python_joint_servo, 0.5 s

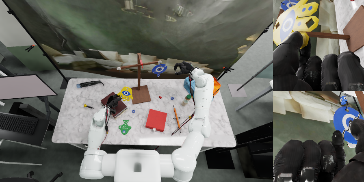R joints -29 -54 72 -54 -27 -27 41, 656 -288 408, -5 72 -69, -100 -7 0, 23, tips -22 -150 180, -17 -171 174, -14 -128 91, -2 -131 77, 6 -133 70. L joints 97 -69 -90 -116 -23 33 -5, 487 138 301, 37 -83 41, 72 -2 -69, 1, tips -20 161 188, -7 152 180, -29 126 96, -17 127 82, -2 122 75. Camera -26 -5 1291, 49 2 -87, 1 -100 -1
right.servo_j([-0.514, -0.941, 1.251, -0.934, -0.467, -0.470, 0.716])
right.gripper.move(0.023)
right.move_thumb(-0.022, -0.150, 0.180)
right.move_index(-0.017, -0.171, 0.174)
right.move_middle(-0.014, -0.128, 0.091)
right.move_ring(-0.002, -0.131, 0.077)
right.move_little(0.006, -0.133, 0.070)
left.servo_j([1.686, -1.203, -1.566, -2.030, -0.397, 0.583, -0.091])
left.gripper.move(0.001)
left.move_thumb(-0.020, 0.161, 0.188)
left.move_index(-0.007, 0.152, 0.180)
left.move_middle(-0.029, 0.126, 0.096)
left.move_ring(-0.017, 0.127, 0.082)
left.move_little(-0.002, 0.122, 0.075)

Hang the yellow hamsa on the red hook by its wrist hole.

right.gripper.move(0.026)
right.move_index(-0.017, -0.170, 0.174)
left.servo_j([1.587, -1.507, -1.246, -1.995, -0.084, 0.200, 0.248])
left.gripper.move(0.000)
left.move_index(-0.007, 0.152, 0.181)
